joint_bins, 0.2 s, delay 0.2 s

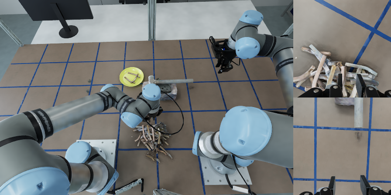R joints 73 -101 107 -97 -87 -110, 438 -351 286, 1 3 -100, 100 6 1, 42. L joints -130 -82 -131 -56 90 -67, 204 33 132, 0 0 -100, 43 -90 0, 24. Camera -130 40 975, 49 2 -87, -1 -100 -3

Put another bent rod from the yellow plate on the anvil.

128 128 128 128 128 128 123 144 117 140 128 127 88 83
